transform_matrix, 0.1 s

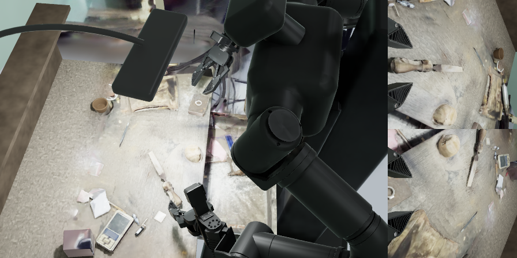R 258 -231 101, 38 68 -63, 88 -47 2, 50. L 190 196 90, 59 -55 -60, -68 -73 0, 53. Camera 25 648 1174, 15 -54 -83, -96 -28 1
right matrix: 0.282 0.882 0.377 0.258 0.567 -0.470 0.677 -0.231 0.774 0.023 -0.632 0.101; gripper: 0.050
left matrix: 0.438 -0.681 0.587 0.190 -0.405 -0.732 -0.547 0.196 0.802 0.002 -0.597 0.090; gripper: 0.053

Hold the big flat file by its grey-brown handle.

right matrix: 0.357 0.793 0.493 0.251 0.476 -0.609 0.635 -0.226 0.804 0.008 -0.595 0.082; gripper: 0.037
left matrix: 0.433 -0.675 0.597 0.197 -0.397 -0.738 -0.546 0.190 0.809 0.000 -0.587 0.074; gripper: 0.048
